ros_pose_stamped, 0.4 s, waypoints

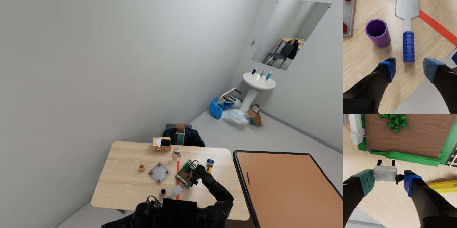R 287 -150 89, -5 -3 -100, 86 -51 -2, 41. L 116 104 58, 52 -51 -69, -71 -70 -2, 41. Camera -75 47 1195, 70 1 -72, 4 -100 2
right_pose: {position: {x: 0.2870, y: -0.1503, z: 0.0892}, orientation: {x: 0.868, y: 0.496, z: -0.027, w: 0.002}}
right_gripper: {position: 0.0415}
left_pose: {position: {x: 0.1165, y: 0.1037, z: 0.0577}, orientation: {x: 0.846, y: -0.357, z: 0.368, w: 0.145}}
left_gripper: {position: 0.0407}

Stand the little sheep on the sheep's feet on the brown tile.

right_pose: {position: {x: 0.3292, y: -0.1432, z: 0.0917}, orientation: {x: 0.865, y: 0.491, z: -0.093, w: 0.052}}
right_gripper: {position: 0.0000}
left_pose: {position: {x: 0.1154, y: 0.1043, z: 0.0581}, orientation: {x: 0.845, y: -0.360, z: 0.368, w: 0.146}}
left_gripper: {position: 0.0416}
